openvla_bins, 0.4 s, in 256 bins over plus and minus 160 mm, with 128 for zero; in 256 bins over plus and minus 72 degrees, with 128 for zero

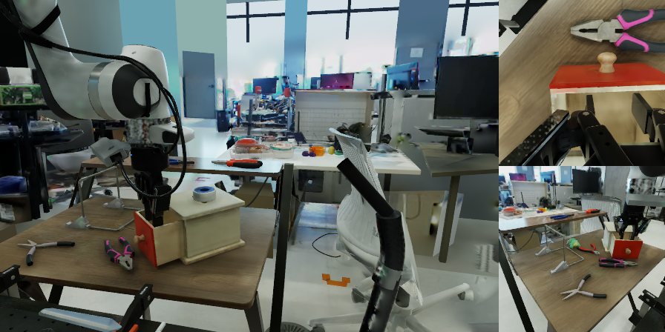R -205 114 712, -2 97 25, -57 -21 79, 42. Camera 373, 0 -97 -25

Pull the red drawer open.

118 130 122 128 128 128 122
